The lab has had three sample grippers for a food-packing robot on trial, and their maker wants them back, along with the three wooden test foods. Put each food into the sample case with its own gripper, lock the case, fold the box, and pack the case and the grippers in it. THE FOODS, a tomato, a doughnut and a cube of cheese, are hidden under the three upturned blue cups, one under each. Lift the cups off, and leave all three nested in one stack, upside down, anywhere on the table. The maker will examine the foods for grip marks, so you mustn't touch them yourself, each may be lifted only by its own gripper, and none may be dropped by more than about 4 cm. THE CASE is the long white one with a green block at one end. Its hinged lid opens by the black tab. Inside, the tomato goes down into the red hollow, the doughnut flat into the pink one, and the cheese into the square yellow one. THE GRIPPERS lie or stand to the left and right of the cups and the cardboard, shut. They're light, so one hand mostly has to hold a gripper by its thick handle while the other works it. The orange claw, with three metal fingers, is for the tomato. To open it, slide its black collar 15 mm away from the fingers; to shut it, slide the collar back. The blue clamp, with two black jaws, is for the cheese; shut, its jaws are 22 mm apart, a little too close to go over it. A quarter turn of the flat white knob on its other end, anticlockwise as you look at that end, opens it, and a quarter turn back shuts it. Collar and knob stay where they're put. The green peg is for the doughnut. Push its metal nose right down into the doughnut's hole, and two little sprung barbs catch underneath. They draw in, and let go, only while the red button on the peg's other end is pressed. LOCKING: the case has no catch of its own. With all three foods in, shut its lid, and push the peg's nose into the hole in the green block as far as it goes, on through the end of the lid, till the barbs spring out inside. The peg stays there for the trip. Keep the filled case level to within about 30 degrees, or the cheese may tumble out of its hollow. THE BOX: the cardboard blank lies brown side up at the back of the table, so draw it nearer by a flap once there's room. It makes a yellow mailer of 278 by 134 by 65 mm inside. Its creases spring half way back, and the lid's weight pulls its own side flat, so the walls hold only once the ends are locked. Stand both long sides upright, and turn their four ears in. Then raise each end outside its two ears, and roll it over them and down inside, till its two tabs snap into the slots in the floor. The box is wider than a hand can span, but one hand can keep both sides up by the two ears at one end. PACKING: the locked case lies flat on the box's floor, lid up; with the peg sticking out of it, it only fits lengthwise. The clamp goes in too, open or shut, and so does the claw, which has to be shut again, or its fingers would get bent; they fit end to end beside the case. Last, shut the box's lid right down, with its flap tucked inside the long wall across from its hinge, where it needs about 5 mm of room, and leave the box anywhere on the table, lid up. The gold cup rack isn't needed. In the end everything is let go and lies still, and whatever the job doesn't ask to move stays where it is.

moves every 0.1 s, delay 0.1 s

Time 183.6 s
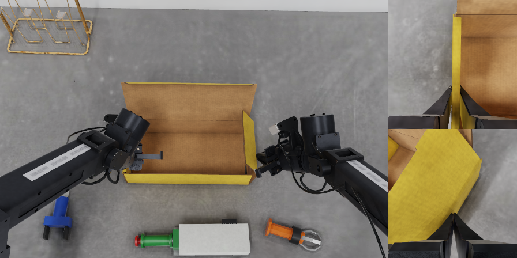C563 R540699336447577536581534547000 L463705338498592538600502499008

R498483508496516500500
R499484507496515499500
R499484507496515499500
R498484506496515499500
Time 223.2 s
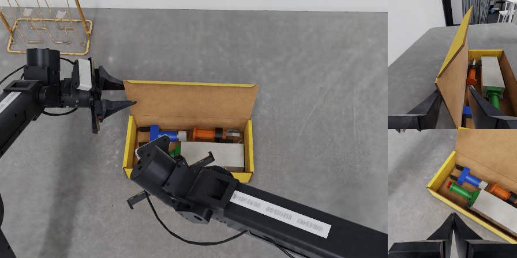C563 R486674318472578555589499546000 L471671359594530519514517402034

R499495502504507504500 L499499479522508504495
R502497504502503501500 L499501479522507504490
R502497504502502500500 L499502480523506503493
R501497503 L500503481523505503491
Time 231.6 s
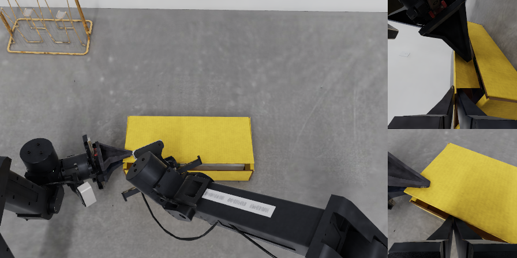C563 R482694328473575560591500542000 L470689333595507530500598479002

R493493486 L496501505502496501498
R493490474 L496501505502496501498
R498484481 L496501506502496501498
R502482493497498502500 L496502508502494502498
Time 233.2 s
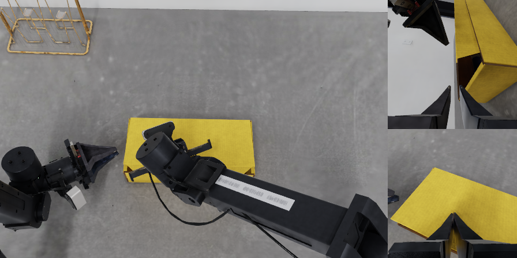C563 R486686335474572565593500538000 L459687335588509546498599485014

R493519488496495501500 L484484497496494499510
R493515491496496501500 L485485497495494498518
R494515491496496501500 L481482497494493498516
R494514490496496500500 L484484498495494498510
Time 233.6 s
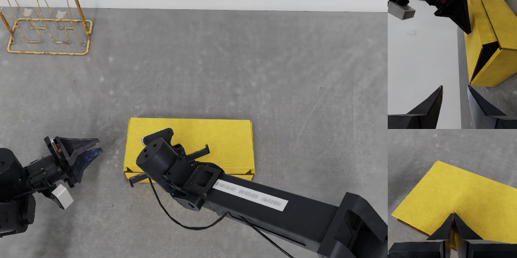C563 R485690334473572564592501539000 L452679335583508555499599487037

R495515490496496500500 L493497498494498498500
R495517490496497500500 L499503498495500498500
R495515490496497500500 L500502499496501498500
R495510491496497500500 L501501499497501498500
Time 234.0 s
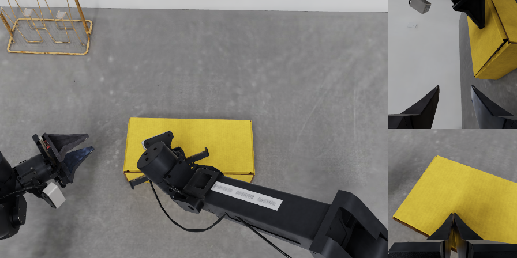C563 R485693334473572564592501539000 L449676335581509558500599484043

R495507491496496500500 L501501499497501498500
R495507491496496500500 L501502498497501498500
R495494483496497500514 L501501498
R495481476496497500513
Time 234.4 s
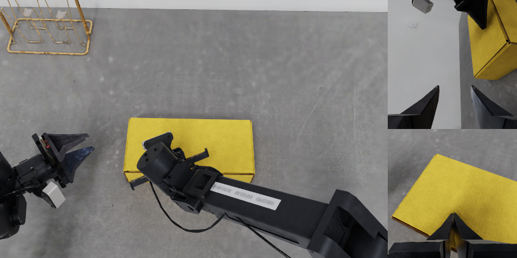C563 R485694333473573563592500539001 L449676335581509558501599483043

R496471474497497501511
R498476484
R501484486498499500531
R500487484498499499531
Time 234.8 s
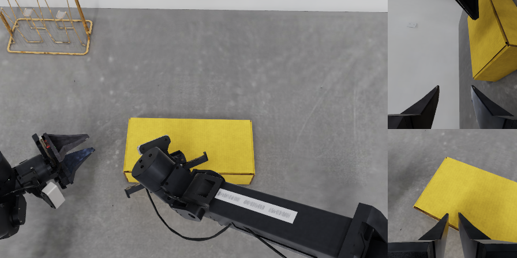C563 R484686327471573561591502541018 L449676335581510558501598482043

R499484484499499500520
R499486486
R500490489
R499491490
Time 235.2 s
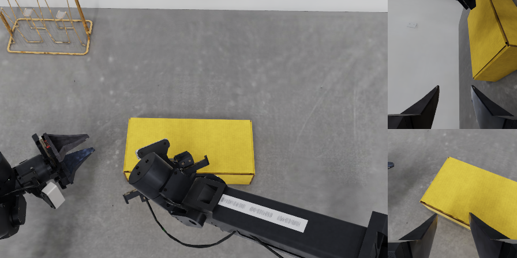C563 R484681323471574561591501541044 L449676335581510558501598482043

R499491491
R499491491
R499492491
R499492491
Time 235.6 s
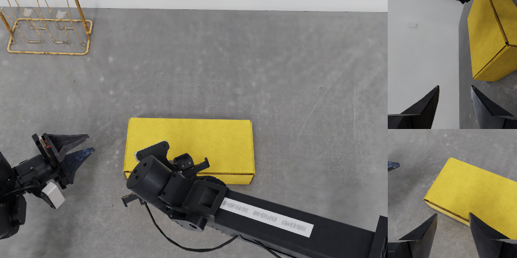C563 R484679321471574561591501541044 L449676335581510558501598482043

R499494493
R499496495
R499498497
R499498497
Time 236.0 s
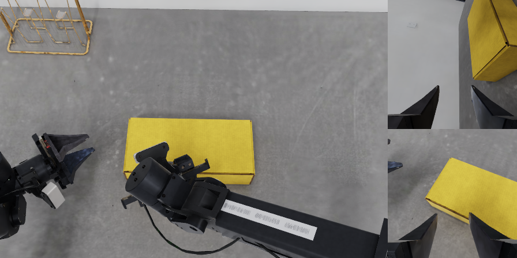C563 R484677320472574561591501541044 L449676335581510558501598482043

R499498497
R498499497
R498500498
hold
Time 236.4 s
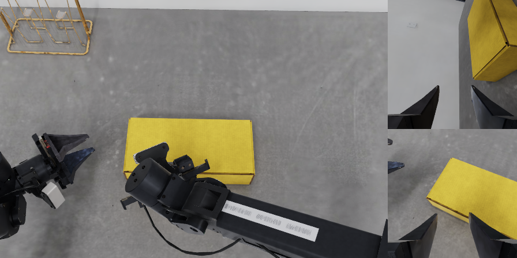C563 R484677319471574561591501542044 L449676335581509558501598482043

hold
hold
hold
hold
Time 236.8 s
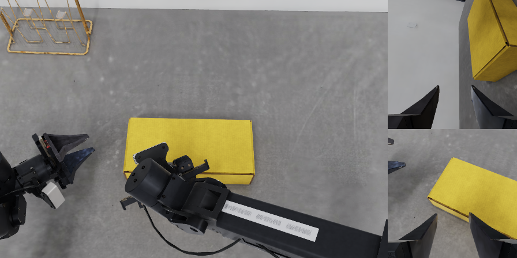C563 R484677319471574560591502542044 L449676335581509558501598482043

hold
hold
hold
hold
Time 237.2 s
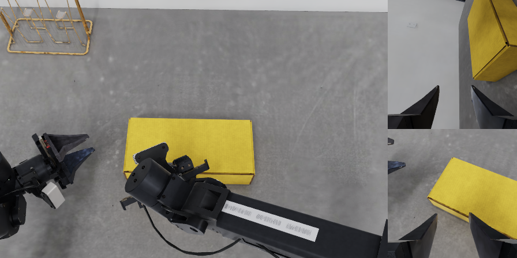C563 R484677319471574560591502542044 L449676335581509558501598482043

hold
hold
hold
hold
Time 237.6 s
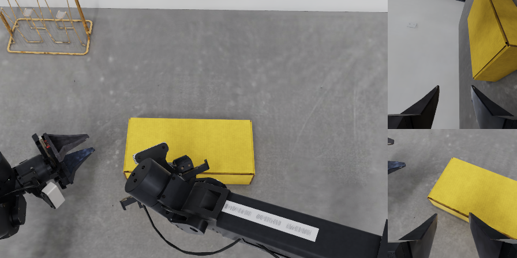C563 R484677319471574560591502542044 L449676335581509558501598482043

done
